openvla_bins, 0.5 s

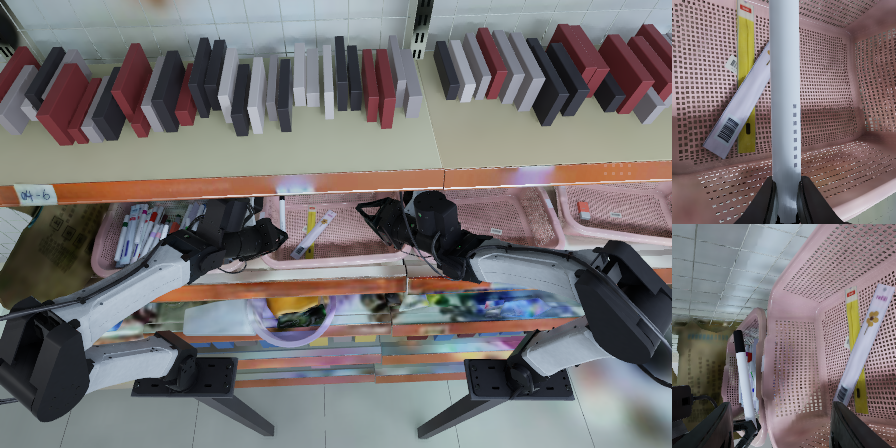R 66 -22 846, -72 -31 62, 42 52 75, 45. L -122 29 860, 55 -5 84, 78 -32 -53, 11. Camera 867, -1 -55 -84

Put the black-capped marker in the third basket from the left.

128 128 128 128 128 128 118 177 126 127 116 167 113 0
